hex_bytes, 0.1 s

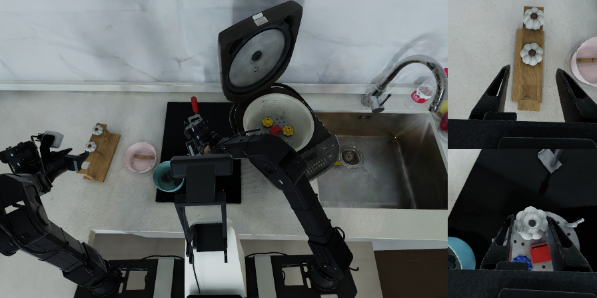R -100 832 388, -31 77 56, 90 4 43, 39. L -485 753 308, 10 69 72, 99 0 -14, 55. Camera 1116, -1 92 39, 100 1 0

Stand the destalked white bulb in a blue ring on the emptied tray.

7EB80E8177FD8017F3FFF800800800800800800741
